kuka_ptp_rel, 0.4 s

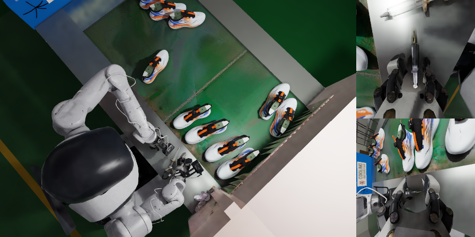R joints -114 -86 94 -134 -48 4 59, 326 -141 144, 66 48 -58, 4 -79 -61, 43. L joints 20 -62 23 -110 32 19 -44, 235 0 23, 11 -35 -93, -96 -28 0, 41. Camera 285 -123 1382, 10 15 -98, 84 -54 0

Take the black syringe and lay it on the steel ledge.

R: GRIP(43.8)
L: PTP_REL {A1 -5.10, A2 5.87, A3 -4.06, A4 -11.31, A5 -2.42, A6 1.13, A7 -7.11}
L: GRIP(41.7)
